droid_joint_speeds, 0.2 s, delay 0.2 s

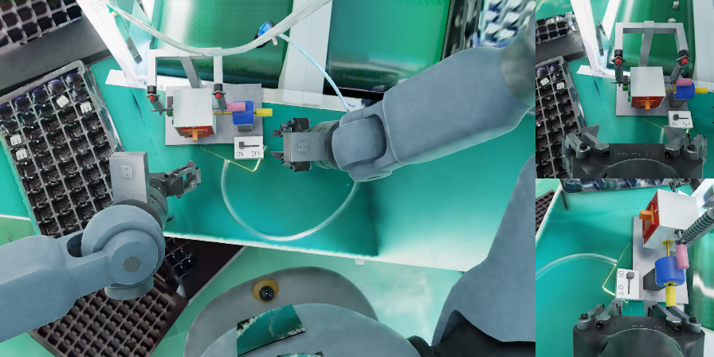R joints -122 -57 49 123 80 -8 18, 393 -113 100, 35 33 -87, 92 -29 26, 28. L joints 138 41 -95 -135 -137 9 -64, 397 82 212, 49 -16 -86, -30 -95 0, 89. Camera 154 -17 1129, 17 -6 -98, -33 -94 0

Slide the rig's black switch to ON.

[-0.02, 0.00, 0.00, -0.01, 0.00, 0.01, 0.01, 0.71, 0.00, 0.00, 0.00, 0.00, 0.00, 0.00, 0.00, 0.13]
